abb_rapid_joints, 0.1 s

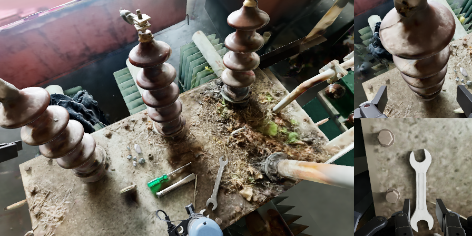R joints 98 -127 157 -120 -90 -106, 165 -122 48, 0 -1 -100, 93 38 0, 35. L joints 73 -126 111 -102 -80 -16, 374 345 433, 49 2 -87, 1 -100 -2, 87. Camera 250 -44 857, 39 -3 -92, -4 -100 2
T_ROB_R: MoveAbsJ [97.7,-126.9,157.0,-120.0,-89.9,-105.6], vmax, fine, tool0;
T_ROB_R: g_MoveTo 35.3;
T_ROB_L: MoveAbsJ [73.1,-126.1,110.8,-102.4,-80.3,-15.7], vmax, fine, tool0;
T_ROB_L: g_MoveTo 87.3;

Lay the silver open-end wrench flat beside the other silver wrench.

T_ROB_R: MoveAbsJ [95.1,-124.4,156.1,-121.6,-89.9,-113.0], vmax, fine, tool0;
T_ROB_R: g_MoveTo 35.8;
T_ROB_L: g_MoveTo 87.4;
